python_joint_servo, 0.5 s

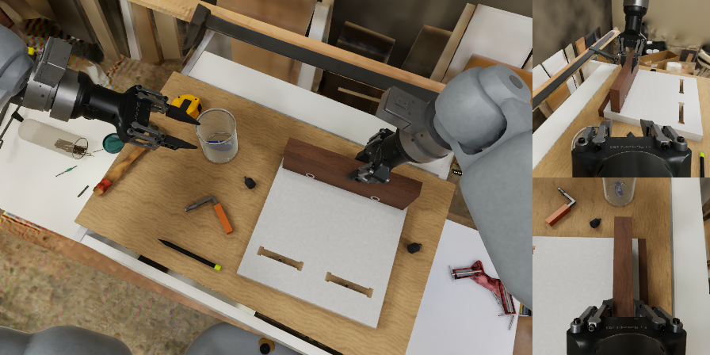R joints -104 -78 71 75 83 -23 -71, 494 -8 480, -2 35 -94, 100 7 1, 28. L joints 49 30 -22 -98 -87 22 71, 401 262 573, 31 -76 -57, -93 -38 0, 43. Camera 167 18 1161, 34 15 -93, 42 -91 0
right.servo_j([-1.814, -1.357, 1.235, 1.318, 1.453, -0.410, -1.240])
right.gripper.move(0.028)
left.servo_j([0.863, 0.532, -0.386, -1.717, -1.510, 0.390, 1.244])
left.gripper.move(0.043)

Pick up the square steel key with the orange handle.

right.servo_j([-1.791, -1.352, 1.232, 1.283, 1.438, -0.406, -1.304])
right.gripper.move(0.048)
left.servo_j([1.243, 0.550, -0.634, -1.681, -1.541, 0.254, 1.191])
left.gripper.move(0.044)
